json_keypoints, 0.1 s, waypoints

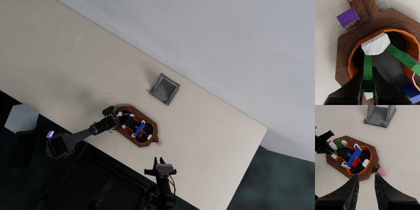R 225 -184 245, 50 48 -72, 42 -86 -28, 24. L 280 124 60, 7 -4 -100, 84 -54 8, 11. Camera 399 -84 1314, 7 5 -100, 50 -86 -1
{"right": {"points": [164.5, -241.2, 331.1, 215.4, -164.7, 250.8, 233.8, -202.7, 238.3]}, "left": {"points": [271.6, 129.3, 179.4, 292.4, 116.0, 60.9, 266.6, 132.8, 58.5]}}

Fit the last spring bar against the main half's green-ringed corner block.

{"right": {"points": [165.5, -240.8, 331.3, 215.6, -164.7, 250.2, 234.2, -202.9, 237.8]}, "left": {"points": [274.3, 117.4, 175.9, 289.4, 116.9, 56.5, 272.8, 128.0, 56.0]}}
